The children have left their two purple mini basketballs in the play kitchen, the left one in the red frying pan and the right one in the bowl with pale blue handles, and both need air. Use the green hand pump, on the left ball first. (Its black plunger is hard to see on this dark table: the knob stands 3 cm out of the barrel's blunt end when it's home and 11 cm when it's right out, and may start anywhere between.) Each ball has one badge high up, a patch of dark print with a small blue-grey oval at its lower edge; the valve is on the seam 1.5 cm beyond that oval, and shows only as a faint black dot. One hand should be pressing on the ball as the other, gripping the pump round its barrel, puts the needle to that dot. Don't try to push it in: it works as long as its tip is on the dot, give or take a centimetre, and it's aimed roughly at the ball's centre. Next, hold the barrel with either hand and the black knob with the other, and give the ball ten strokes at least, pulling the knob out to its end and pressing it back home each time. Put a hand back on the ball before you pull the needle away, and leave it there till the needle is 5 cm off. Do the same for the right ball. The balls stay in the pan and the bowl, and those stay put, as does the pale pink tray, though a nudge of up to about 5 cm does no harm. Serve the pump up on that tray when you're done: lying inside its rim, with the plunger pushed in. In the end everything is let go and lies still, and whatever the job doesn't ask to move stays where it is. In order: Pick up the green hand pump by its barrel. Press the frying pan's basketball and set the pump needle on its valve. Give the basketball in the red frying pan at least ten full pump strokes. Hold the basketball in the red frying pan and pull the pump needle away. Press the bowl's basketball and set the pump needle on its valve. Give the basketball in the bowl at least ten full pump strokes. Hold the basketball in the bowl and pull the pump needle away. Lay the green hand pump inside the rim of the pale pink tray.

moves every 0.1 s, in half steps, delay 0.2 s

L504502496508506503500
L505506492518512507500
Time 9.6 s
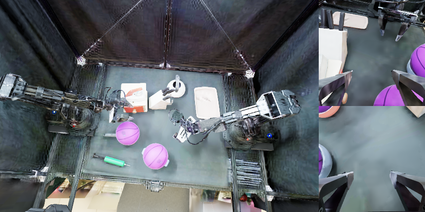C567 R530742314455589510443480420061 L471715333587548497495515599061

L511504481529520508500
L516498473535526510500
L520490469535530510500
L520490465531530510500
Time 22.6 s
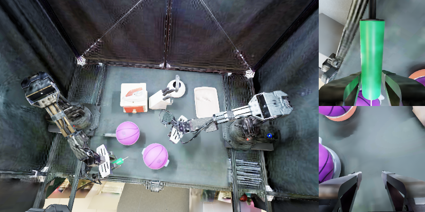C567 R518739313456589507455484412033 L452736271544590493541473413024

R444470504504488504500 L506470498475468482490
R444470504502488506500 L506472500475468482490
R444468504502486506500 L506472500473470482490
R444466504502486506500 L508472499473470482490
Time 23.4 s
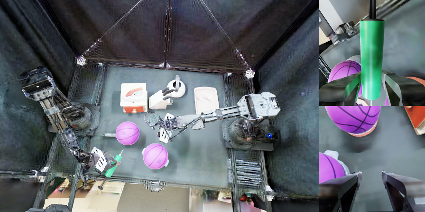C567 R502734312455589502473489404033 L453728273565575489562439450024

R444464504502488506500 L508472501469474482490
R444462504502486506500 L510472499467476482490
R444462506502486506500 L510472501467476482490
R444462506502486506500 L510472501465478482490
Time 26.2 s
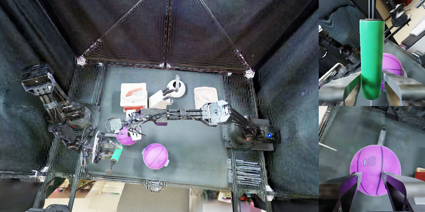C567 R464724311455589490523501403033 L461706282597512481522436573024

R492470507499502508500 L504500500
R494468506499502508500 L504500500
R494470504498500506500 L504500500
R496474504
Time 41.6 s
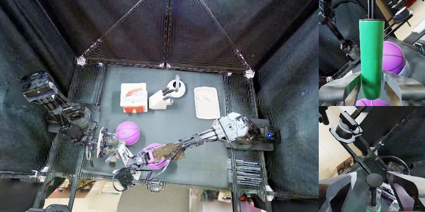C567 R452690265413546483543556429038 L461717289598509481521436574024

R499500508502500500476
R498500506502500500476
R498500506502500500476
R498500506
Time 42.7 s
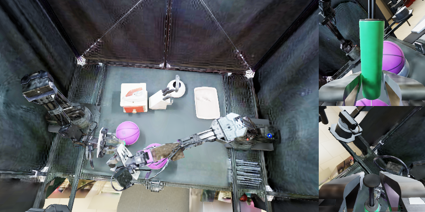C567 R451689264414548484544555429025 L461717288598510481521435573024

R504466474
R506504506 L502498500
R508528528 L502498498
R509548545 L502496498
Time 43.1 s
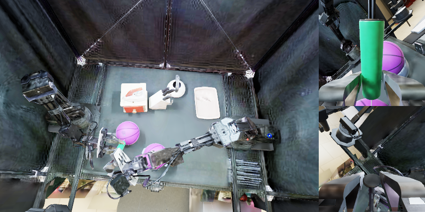C567 R451684260414548484544556429025 L461717288598510481521435573024

R510558555 L502494498
R508562560 L502494498
R508564560 L502494498
R507542542 L502494498
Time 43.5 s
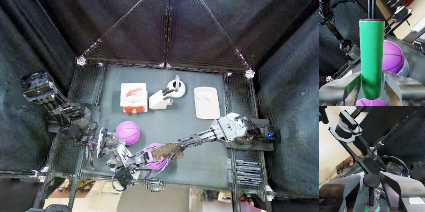C567 R452693267413546483544557430025 L461717288598510481521435573024

R506518524 L502494498
R503482490 L502496500
R502460470
R499442456 L500498500
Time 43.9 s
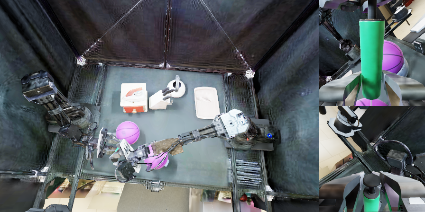C567 R452698271413546483544556430025 L461717288598510481521435573024

R497448458 L500506504
R497448456 L498508506
R497452458 L498508506
R499454458 L498510504
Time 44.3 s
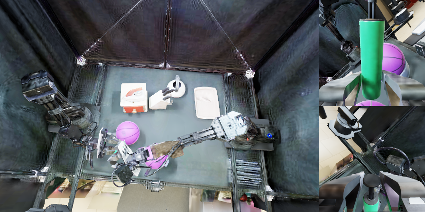C567 R452692268414548484544556429025 L462716288598508481520436574024

R499458462 L498508504
R502462464 L498508504
R502466468 L498508504
R502470472 L498508504
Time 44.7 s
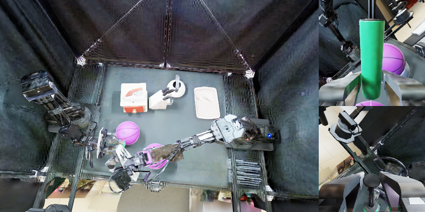C567 R451687264414548484544556429025 L462716288598508481520436574024

R502470472 L500506504
R502470474 L498504502
R502476476
R503482482 L500500498
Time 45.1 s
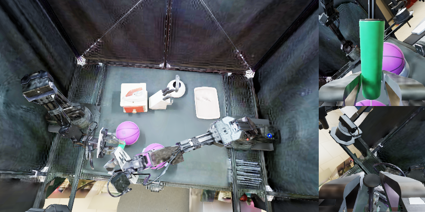C567 R451685261414548485544556429025 L462716288598509481520436574024

R503488488
R505488488
R505488488
R505486488
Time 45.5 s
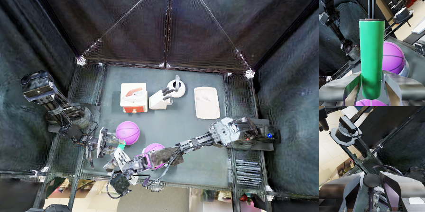C567 R451684261414548485544556430025 L462717288598509481521436574024

R505484488
R505486488
R505488490
R505488490
R505488490
R505486492
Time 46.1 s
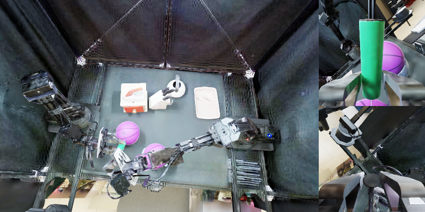C567 R451684261413547484544557430025 L462717288598510481521435573024

R504488494
R504488494
R504492496
R504492496
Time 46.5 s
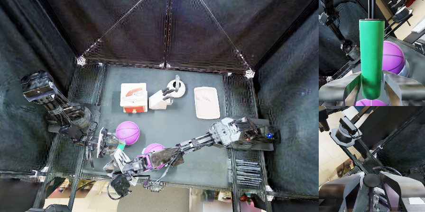C567 R451684260413547484544557430025 L462717288598510481521435573024

R502496498
hold
hold
hold
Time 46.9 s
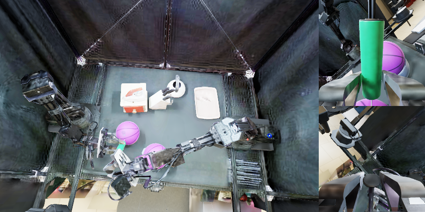C567 R451683259413546484543557430025 L462717288598510481521436574024

hold
R501524522 L500498498
R503548540
R501564552 L498498498
R497582568 L498496496
R495592576500504494490 L498496496
R495592575500506494490 L500496498
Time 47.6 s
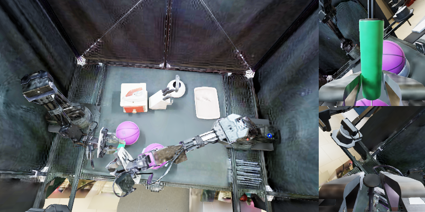C567 R453687263412544481543558431025 L462717289598510482520436574024

R494570559500506494490 L500496496
R495548538500504494490 L500496496
R493510509500504494490 L500498498
R491486485502504494490
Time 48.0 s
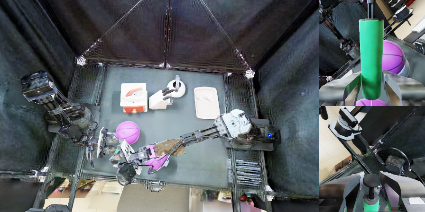C567 R453695270412544482543558431025 L462717288598510481521436574024

R488464469 L500502502
R488476473 L498508502
R488474471 L498508504
R486470467 L498508504
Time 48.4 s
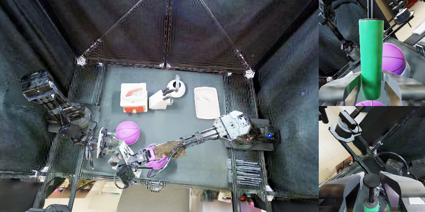C567 R453688265413545483543557430025 L462716288598508481520436574024

R485460455 L498510504
R486478471 L498510504
R487502489 L500508506
R490514499 L500508506
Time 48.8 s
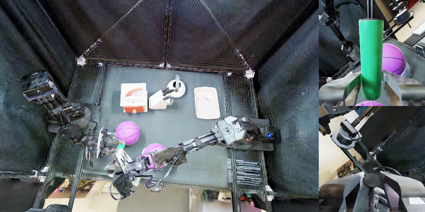C567 R453680259413546483543556430025 L462715288598508481520436575024

R491534521 L500508506
R495556538 L498506502
R498570556 L500500502
R495560552 L502492496
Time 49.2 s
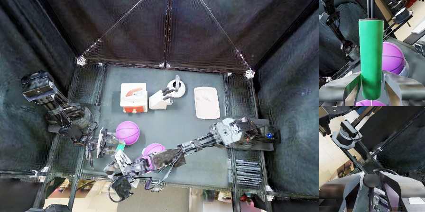C567 R452682259413545482544557431025 L461717289598510481521435573024

R494572561500504494490 L502490496
R493580571500504494490 L502490496
R495590580500506494490 L502490496
R494574565502506494490 L502490496
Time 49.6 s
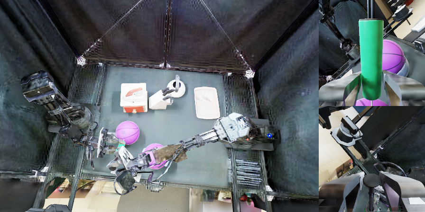C567 R453688263412544481544558431025 L461717289598511482521435573024

R493552547502506494490 L502492496
R492534533502504494490 L502492498
R492506507502504496490 L502492498
R491480487 L502494498
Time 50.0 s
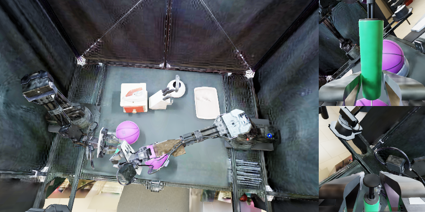C567 R453695269412544482544557431025 L461717289598511481521435573024

R488462469 L500498498
R486476475 L500506502
R486474473 L500508502
R484470467 L500508502
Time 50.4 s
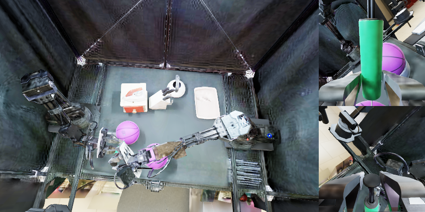C567 R453689266413545483543557430025 L462716288598509481520436574024

R483460457 L498508502
R486478471 L498508504
R487500493 L500508504
R490508501 L500508504
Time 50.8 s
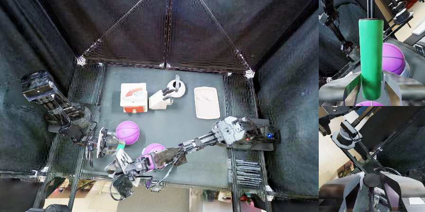C567 R452680258413546483543556429025 L462716288598508480520436574024

R491532519 L500506504
R495554538 L500504502
R498570558 L500498502
R496560556 L500494500
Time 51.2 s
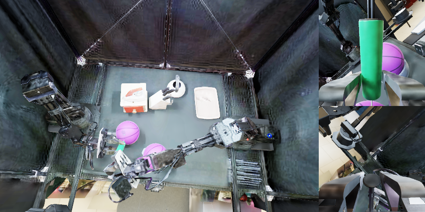C567 R452682258412545482543557430025 L462717288598510481521435573024

R494570567502504494490 L500492498
R497578574502504494490 L500492498
R498590582502504494490 L500490498
R497572568502506494490 L500492498
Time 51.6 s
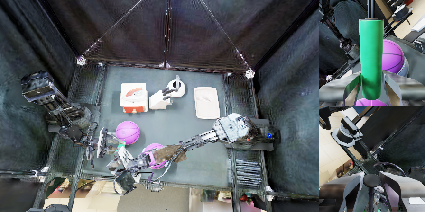C567 R453689264412544481544557431025 L462718288598511482521435573024

R495548548502506494490 L500492498
R496532532502504496490 L500494498
R494504506502504496490 L500496500
R493482488502504494490 L500498502
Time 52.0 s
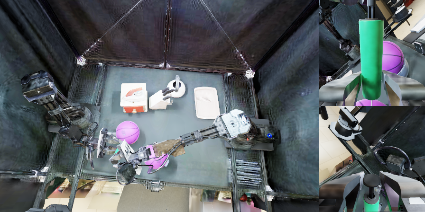C567 R453695269412544481543557430025 L461717288598510481521435573024

R490462471502504496490
R492476472 L500508502
R492472470 L500510502
R490468465 L500510502
